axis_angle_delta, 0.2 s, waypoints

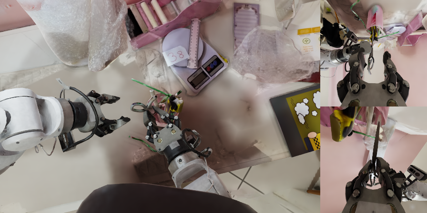R 372 39 198, 78 56 -27, -62 75 -22, 12. L 352 116 235, 30 -62 -72, 89 45 -1, 49. Camera 188 -3 1013, 23 3 -97, 12 -99 0

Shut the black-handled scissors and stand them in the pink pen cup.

right position: 0.0 -0.1 -2.7; rotation: -0.66 0.74 -0.08 0.4; gripper: 0.0
left gripper: 5.0
